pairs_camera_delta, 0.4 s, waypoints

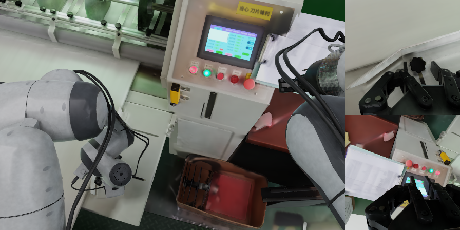R 271 -64 582, -1 -1 100, -100 9 -1, 22. L -281 221 1083, -37 13 92, 56 -76 33, 50. Camera 1098, 0 -41 -91

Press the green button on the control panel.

R: position x=-38 y=-17 z=+58 rotation rx=-1.4 ry=-0.6 rz=+0.8 grip=-22 | L: position x=+23 y=-14 z=-40 rotation rx=-0.2 ry=+0.1 rz=-0.4 grip=-1
